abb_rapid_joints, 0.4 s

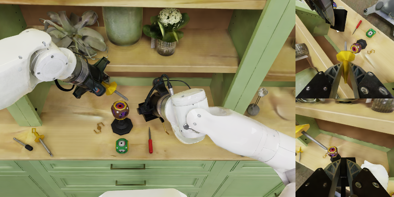R joints -12 -42 25 -121 134 39 -72, 505 -40 288, 68 26 -68, 36 -93 0, 14. L joints -61 -53 56 -95 -32 -15 -43, 540 117 348, 47 -35 -81, -49 66 -57, 14. Camera 2 2 909, 65 -4 -76, -3 -100 2
T_ROB_R: MoveAbsJ [-12.0,-42.5,24.6,-121.5,134.4,38.7,-72.0], vmax, fine, tool0;
T_ROB_R: g_MoveTo 13.8;
T_ROB_L: MoveAbsJ [-60.8,-53.4,55.6,-95.1,-32.2,-15.0,-42.9], vmax, fine, tool0;
T_ROB_L: g_MoveTo 14.0;

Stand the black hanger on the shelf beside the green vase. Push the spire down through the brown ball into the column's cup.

T_ROB_R: MoveAbsJ [-1.9,-45.7,22.4,-116.0,141.3,35.2,-78.1], vmax, fine, tool0;
T_ROB_R: g_MoveTo 0.0;
T_ROB_L: MoveAbsJ [-58.8,-55.3,55.4,-92.5,-24.3,-22.9,-40.8], vmax, fine, tool0;
T_ROB_L: g_MoveTo 0.0;
